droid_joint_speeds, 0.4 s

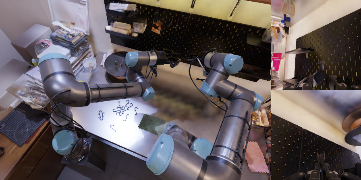R joints 58 -121 126 -135 -49 -37, 484 -305 423, 76 30 -58, -36 93 1, 8. L joints 31 -71 100 -195 -100 3, 463 -247 427, 35 -91 -23, 94 35 1, 31. Camera -192 -24 1038, 56 3 -83, 6 -100 0

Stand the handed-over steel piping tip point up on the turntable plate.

[0.00, 0.00, 0.00, 0.00, 0.00, 0.00, 1.00, 0.00, 0.11, -0.06, -0.05, 0.00, 0.00, 0.65]
